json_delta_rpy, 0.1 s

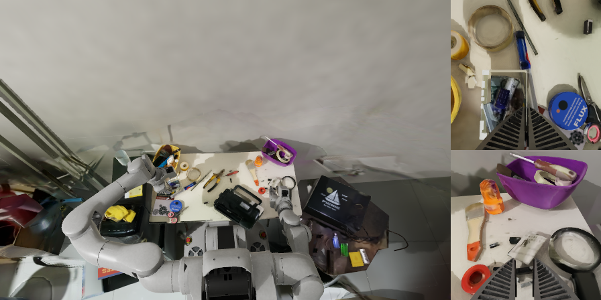R 449 -283 21, 77 -1 -64, -6 -100 -6, 25. L 460 283 58, 5 -16 -99, -94 -33 1, 2. Camera -82 -3 1302, 53 -2 -85, -6 -100 -2

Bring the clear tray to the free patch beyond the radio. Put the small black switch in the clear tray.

{"right": {"position": {"x": -1.1, "y": 0.4, "z": 1.8}, "rotation": {"roll": 0.1, "pitch": -0.1, "yaw": 0.1}, "grip": 0.16}, "left": {"position": {"x": 2.1, "y": -9.5, "z": 2.8}, "rotation": {"roll": -0.2, "pitch": 0.0, "yaw": -1.0}, "grip": 0.00}}
